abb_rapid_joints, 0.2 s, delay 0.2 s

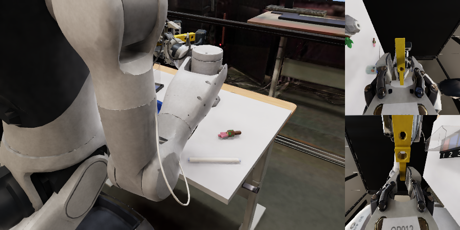R joints -92 -80 82 -113 7 21 59, 390 14 238, 35 94 1, 0 1 -100, 14. L joints 39 -68 -33 -51 -56 -14 -74, 491 10 241, -7 -100 0, 0 0 100, 48. Camera -253 -539 490, 67 52 -53, 61 -79 0
T_ROB_R: MoveAbsJ [-92.2,-80.5,82.5,-112.7,7.3,20.9,59.5], vmax, fine, tool0;
T_ROB_R: g_MoveTo 14.2;
T_ROB_L: MoveAbsJ [38.7,-67.9,-32.6,-51.0,-56.5,-13.5,-74.0], vmax, fine, tool0;
T_ROB_L: g_MoveTo 47.8;

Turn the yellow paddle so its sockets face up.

T_ROB_R: MoveAbsJ [-91.5,-79.6,83.0,-115.3,6.4,31.6,58.0], vmax, fine, tool0;
T_ROB_R: g_MoveTo 0.0;
T_ROB_L: MoveAbsJ [38.9,-65.9,-33.4,-50.0,-57.3,-14.0,-76.4], vmax, fine, tool0;
T_ROB_L: g_MoveTo 48.3;
